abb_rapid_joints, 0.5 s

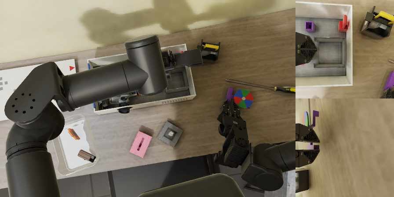R joints 121 -119 -43 -126 105 52 83, 291 -285 36, 64 -29 -71, 42 91 0, 16. L joints -78 13 -90 -96 44 75 -27, 419 -67 113, 5 -22 -97, -100 -1 -5, 0. Camera 202 34 990, 16 -3 -99, -16 -99 0
T_ROB_R: MoveAbsJ [121.4,-118.6,-42.9,-125.9,105.0,51.8,83.2], vmax, fine, tool0;
T_ROB_R: g_MoveTo 15.8;
T_ROB_L: MoveAbsJ [-78.1,12.5,-89.5,-95.9,43.8,75.1,-27.1], vmax, fine, tool0;
T_ROB_L: g_MoveTo 0.0;

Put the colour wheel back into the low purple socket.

T_ROB_R: MoveAbsJ [112.8,-112.3,-44.3,-137.6,95.8,46.7,81.9], vmax, fine, tool0;
T_ROB_R: g_MoveTo 0.0;
T_ROB_L: MoveAbsJ [-81.5,20.8,-92.3,-102.1,43.6,73.1,-30.6], vmax, fine, tool0;
T_ROB_L: g_MoveTo 32.0;
